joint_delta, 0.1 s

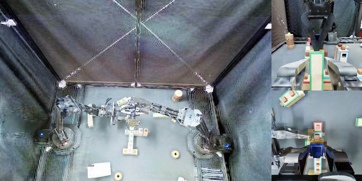R joints -19 29 -26 2 84 -106, 154 16 144, -2 5 -100, -4 -100 -5, 30. L joints 40 23 50 43 -77 -12, 155 51 108, -5 -100 -1, -100 5 0, 31. Camera -220 6 1246, 44 0 -90, 3 -100 2

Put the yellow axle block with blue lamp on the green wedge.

R515516470505505516470 L488503499505505499469
